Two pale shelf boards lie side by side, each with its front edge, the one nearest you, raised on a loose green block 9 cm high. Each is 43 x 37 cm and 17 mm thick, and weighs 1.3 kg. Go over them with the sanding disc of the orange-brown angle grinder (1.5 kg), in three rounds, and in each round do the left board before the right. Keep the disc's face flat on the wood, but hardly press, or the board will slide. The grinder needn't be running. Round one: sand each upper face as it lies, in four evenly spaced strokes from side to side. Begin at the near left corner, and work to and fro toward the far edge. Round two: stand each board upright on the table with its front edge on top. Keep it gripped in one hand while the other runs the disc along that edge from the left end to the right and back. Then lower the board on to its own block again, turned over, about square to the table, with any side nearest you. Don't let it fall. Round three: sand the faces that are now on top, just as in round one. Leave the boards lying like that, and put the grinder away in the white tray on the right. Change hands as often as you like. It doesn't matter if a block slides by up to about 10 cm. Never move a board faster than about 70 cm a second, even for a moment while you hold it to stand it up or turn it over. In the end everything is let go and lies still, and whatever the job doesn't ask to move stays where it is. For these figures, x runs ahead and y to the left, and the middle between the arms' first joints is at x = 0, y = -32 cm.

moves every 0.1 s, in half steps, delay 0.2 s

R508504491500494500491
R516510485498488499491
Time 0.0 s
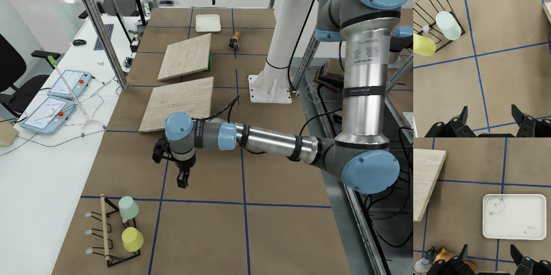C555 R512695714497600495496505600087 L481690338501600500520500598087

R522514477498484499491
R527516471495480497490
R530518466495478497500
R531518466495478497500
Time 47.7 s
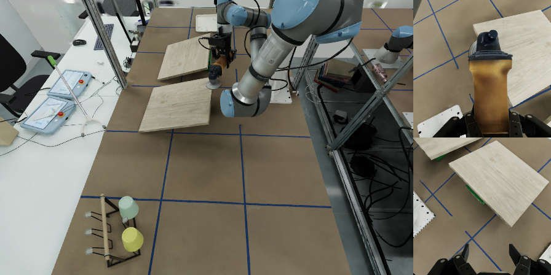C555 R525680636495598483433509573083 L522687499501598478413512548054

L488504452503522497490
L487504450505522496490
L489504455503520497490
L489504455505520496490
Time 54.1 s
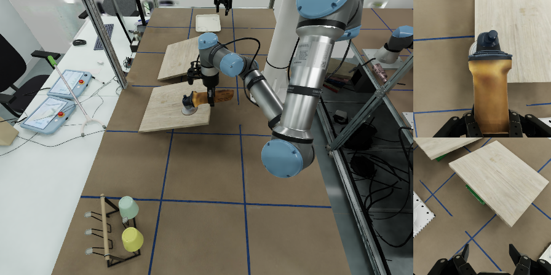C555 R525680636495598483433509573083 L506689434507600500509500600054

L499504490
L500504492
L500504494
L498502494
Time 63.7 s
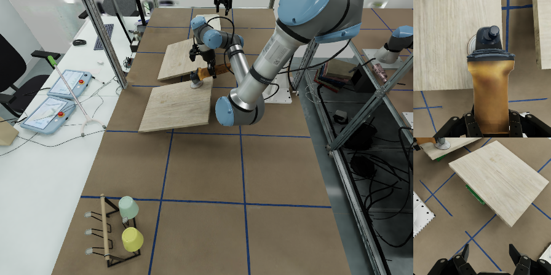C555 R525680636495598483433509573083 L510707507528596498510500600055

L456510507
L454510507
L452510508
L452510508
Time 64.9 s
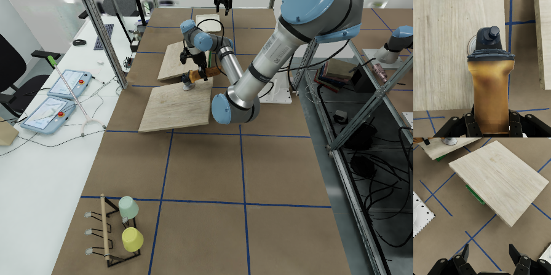C555 R525680636495598483433509573083 L498710504528596498510499600055

L495500449
L498498457
L498498457
L498498457
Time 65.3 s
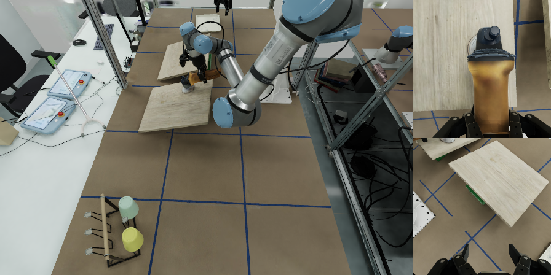C555 R525680636495598483433509573083 L498710499528596498510499600055

L497498455
L496498453
L496498451
L496500451
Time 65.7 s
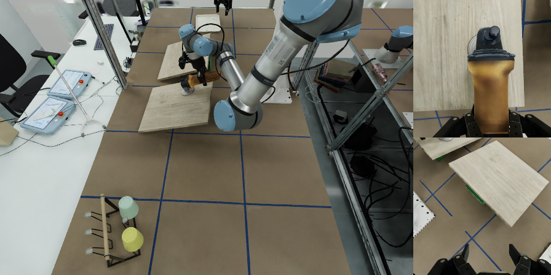C555 R525680636495598483433509573083 L497710494528596498510499600055

L495500449
L495500449
L498498457
L498498457
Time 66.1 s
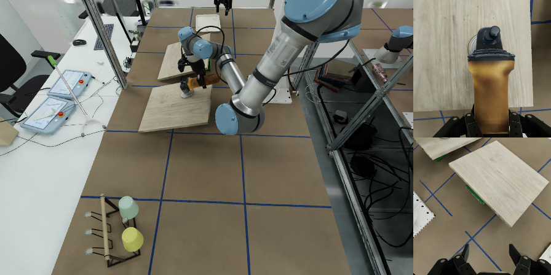C555 R525680636495598483433509573083 L497710488528596498510499600055

L498498457
L497498455
L496500453
L496500451
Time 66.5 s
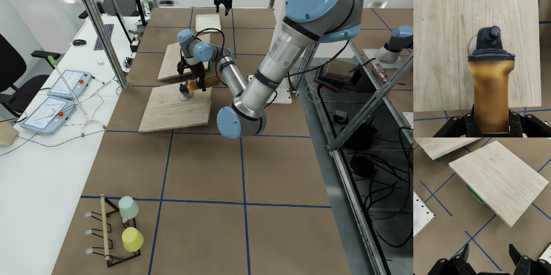C555 R525680636495598483433509573083 L496710483528596498510499600055

L496500451
L495500449
L497498449
L498498457
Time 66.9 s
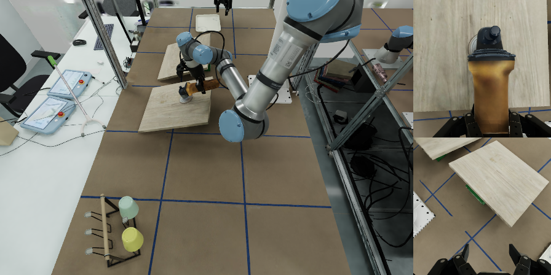C555 R525680636495598483433509573083 L496710477528596498510499600055

L498498457
L498498457
L497500455499500498490
L496500453
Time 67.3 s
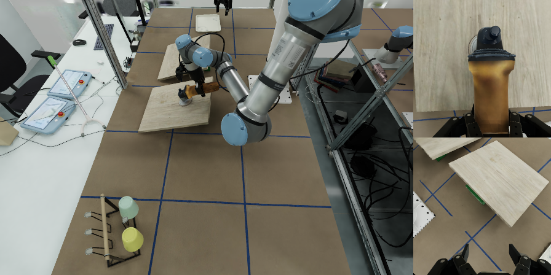C555 R525680636495598483433509573083 L495710472528596498510499600055

L496500451
L497500449
L497500449
L497500449
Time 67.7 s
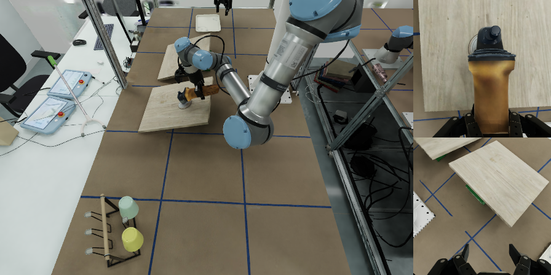C555 R525680636495598483433509573083 L495710466528596498510499600055

L498498457
L498498457
L498498457
L497498455
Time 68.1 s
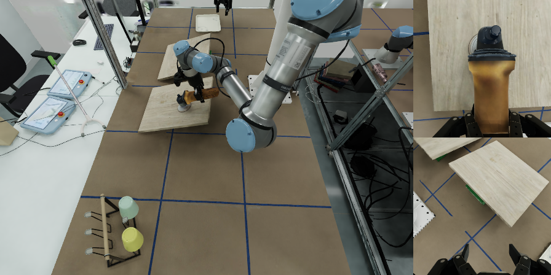C555 R525680636495598483433509573083 L494710461529596498510499600055

L496500453
L496500451
L496500451
L495500449
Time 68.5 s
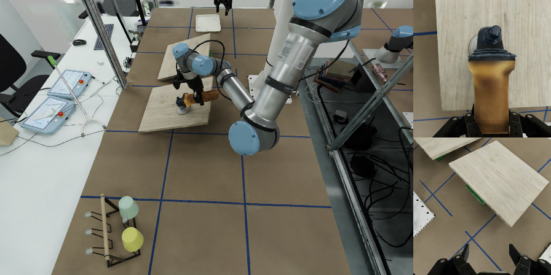C555 R525680636495598483433509573083 L494710455529596498510499600055

L495500449
L498498457
L498498459
L498498459
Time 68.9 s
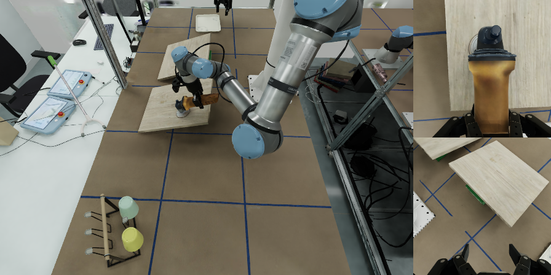C555 R525680636495598483433509573083 L493710449529596498510499600055

L497500455
L496500453
L496500451
L496500451
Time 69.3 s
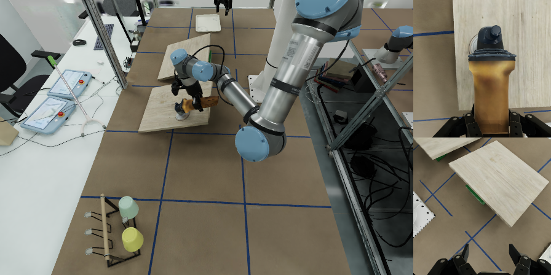C555 R525680636495598483433509573083 L492710444529596498510499600055

L495498449
L497498449
L498498457
L487502470
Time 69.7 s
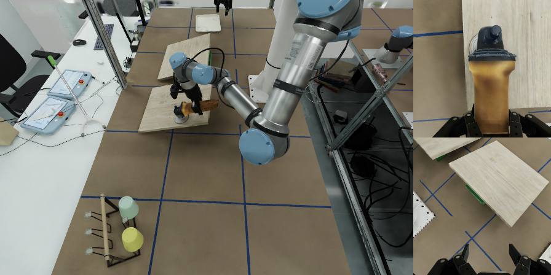C555 R525680636495598483433509573083 L492710438529596498510499600055

L476506484
L467510493
L458512500
L455512503
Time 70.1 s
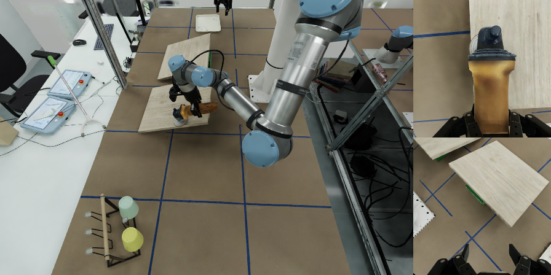C555 R525680636495598483433509573083 L490710435529596498510499600055

L454512506
L460510506
L460510506
L458510506
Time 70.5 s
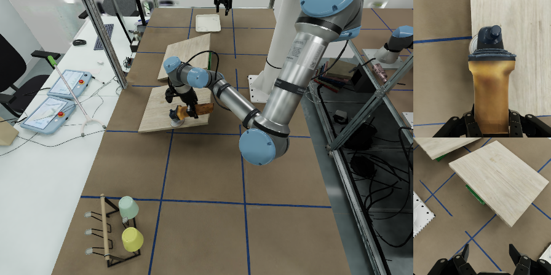C555 R525680636495598483433509573083 L485712435529596498510499600055

L456512505
L454512506
L456512505
L456512507
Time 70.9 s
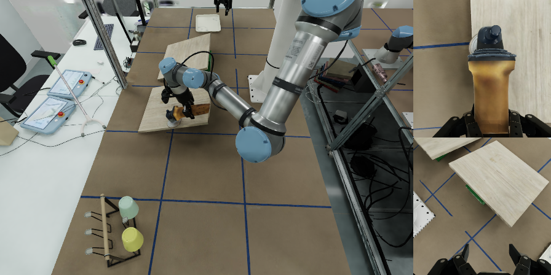C555 R525680636495598483433509573083 L480713436529596498510499600055

L460510506
L462508505
L466508506
L470506505
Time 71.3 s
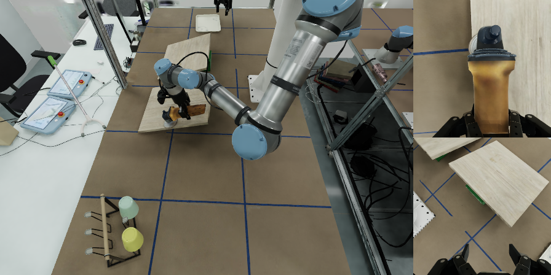C555 R525680636495598483433509573083 L475715436529596498510499600055

L472506504
L474506504
L476506505
L478504504
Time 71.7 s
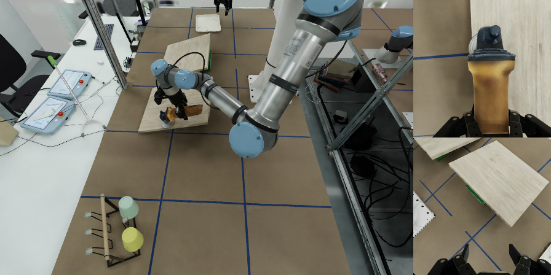C555 R525680636495598483433509573083 L472716436529596498510499600055

L480504504
L482502503
L484502503
L487502504
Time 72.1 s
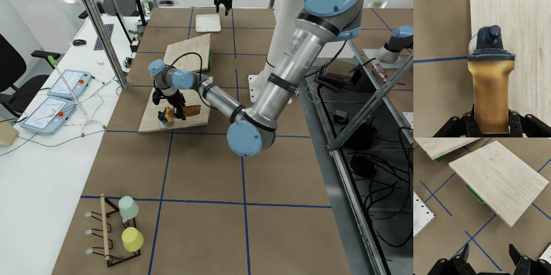C555 R525680636495598483433509573083 L469716437529596498510499600055

L489502503
L489502503
L490502503
L490500503
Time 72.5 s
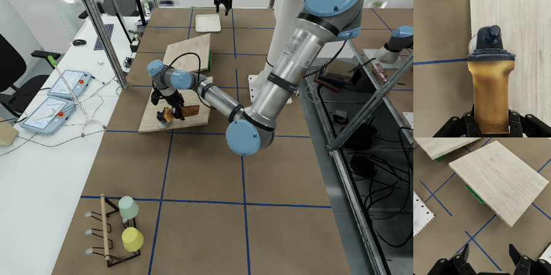C555 R525680636495598483433509573083 L468717437529596498510499600055

L490500503
L490500503
L490500503
L490500503
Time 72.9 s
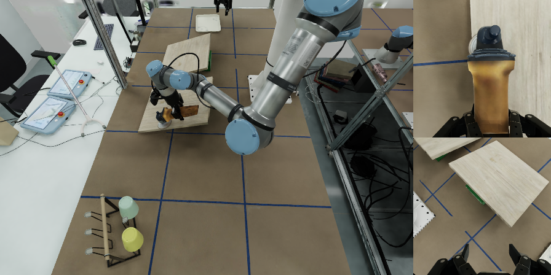C555 R525680636495598483433509573083 L467717437529596498510499600055

L490502503
L490502503
L490502503
L492500502
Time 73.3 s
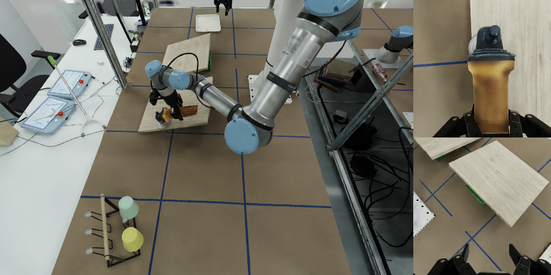C555 R525680636495598483433509573083 L466717437529596498510499600055

L494500502
L494498502
L496498501
hold
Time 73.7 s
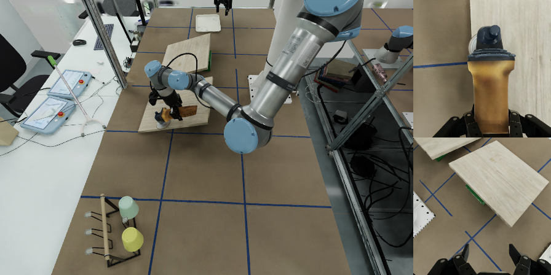C555 R525680636495598483433509573083 L465718437529596498510499600055

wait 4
L502500512
L501502525
L503502537499498498490
L503504545
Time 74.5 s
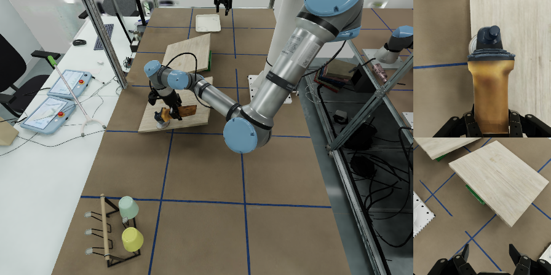C555 R525680636495598483433509573083 L464717438529596498510499600055

L504504549
L505504551
L505504551
L505504553
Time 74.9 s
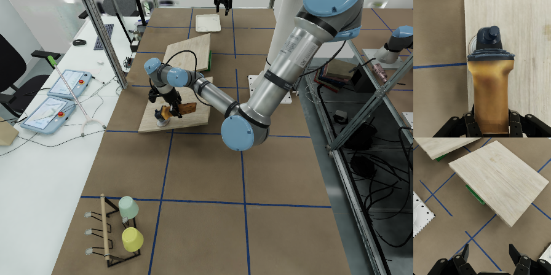C555 R525680636495598483433509573083 L464717444529596498509500600055

L505506544
L505504544
L505504544
L506504546
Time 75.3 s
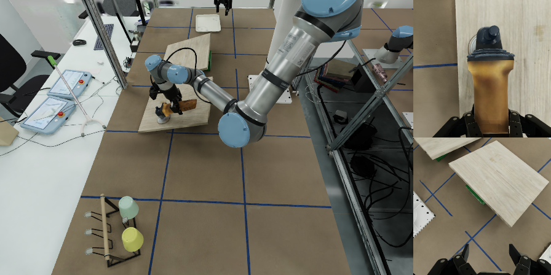C555 R525680636495598483433509573083 L464717448529596498509500600055

L506504548
L507504550
L507504552
L507502552
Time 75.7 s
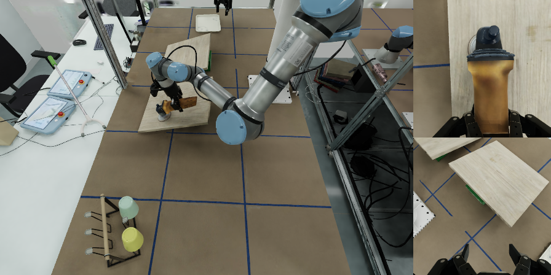C555 R525680636495598483433509573083 L465718454529596498509500600055

L507502552
L507502544
L507502544
L507504544
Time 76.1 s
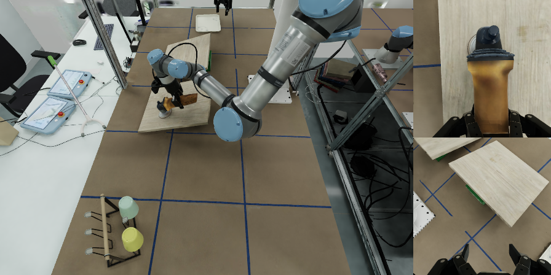C555 R525680636495598483433509573083 L465717460529596498509500600055

L508504548
L509504550
L509504552
L507502552
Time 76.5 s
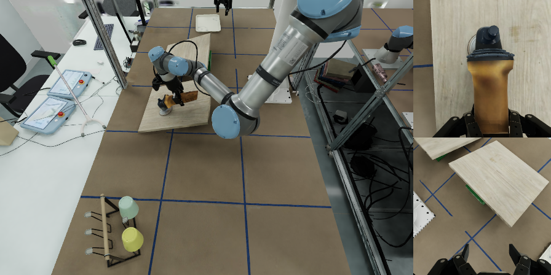C555 R525680636495598483433509573083 L466717465529596498509500600055

L507502552
L507502552
L507502544
L507504544
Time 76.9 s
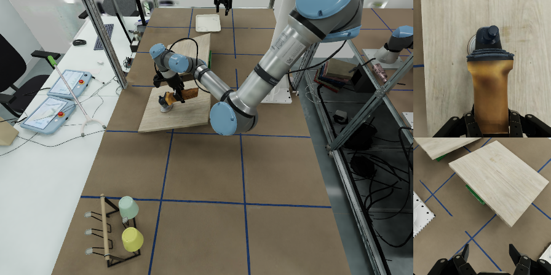C555 R525680636495598483433509573083 L466717470529596498509500600055

L507504546
L508504548
L509504550
L509502552
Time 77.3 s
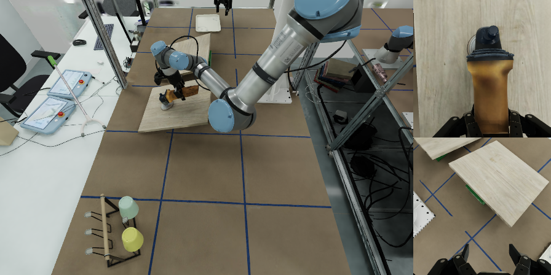C555 R525680636495598483433509573083 L467717476529596498509500600055

L507502552
L508502554
L508502554
L507502546
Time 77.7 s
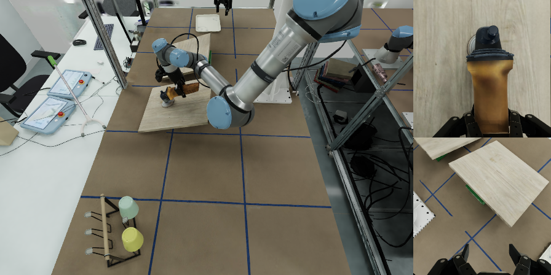C555 R525680636495598483433509573083 L467717481529596498509500600055

L507504546
L507504546
L508504548
L509502550
